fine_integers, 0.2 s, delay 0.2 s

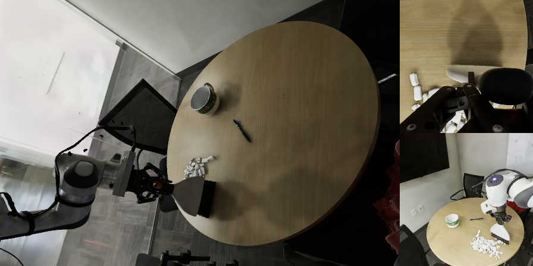R 427 67 207, -1 -37 -93, -100 9 -2, 39. Camera 282 -629 757, 38 67 -64, 12 -72 -68
42702,6702,20677,19105,-21115,3979,3883

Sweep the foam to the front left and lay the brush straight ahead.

43122,10531,21162,19478,-20729,4046,0
